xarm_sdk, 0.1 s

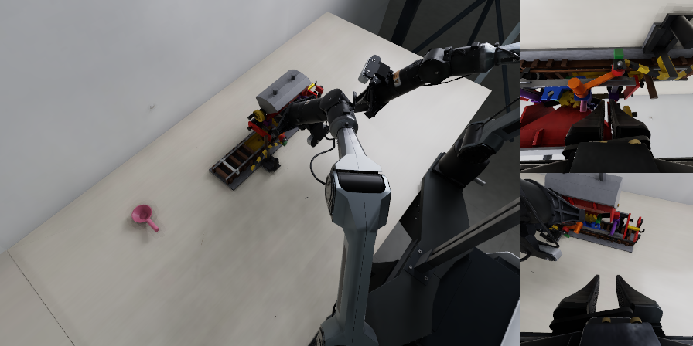R 301 -242 142, 56 13 -82, 23 -97 0, 28. L 453 -87 105, 71 0 -70, 2 100 1, 9. Camera 103 413 797, 34 -40 -85, -76 -65 0
right.set_servo_cartesian([300.9, -242.1, 142.1, -179.9, -35.0, 13.1])
right.set_gripper_position(239)
left.set_servo_cartesian([453.5, -86.6, 105.1, 179.1, 45.6, 178.4])
left.set_gripper_position(77)

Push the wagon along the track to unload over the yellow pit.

right.set_servo_cartesian([300.8, -242.1, 142.1, -179.9, -35.1, 13.1])
right.set_gripper_position(240)
left.set_servo_cartesian([447.5, -97.8, 106.0, 179.3, 45.2, 177.8])
left.set_gripper_position(67)
